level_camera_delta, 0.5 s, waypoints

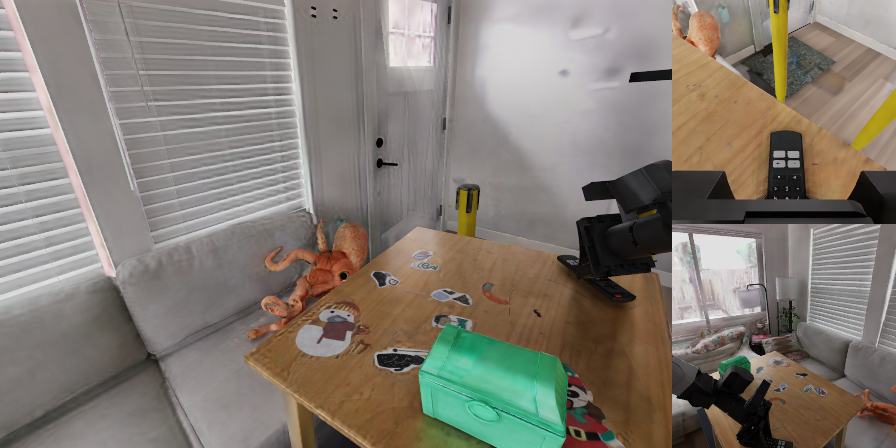R 454 341 519, 2 59 81, 100 -2 -2, 34. Camera 358, -3 36 93, 100 8 0

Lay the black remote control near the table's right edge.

R498500502500500501489
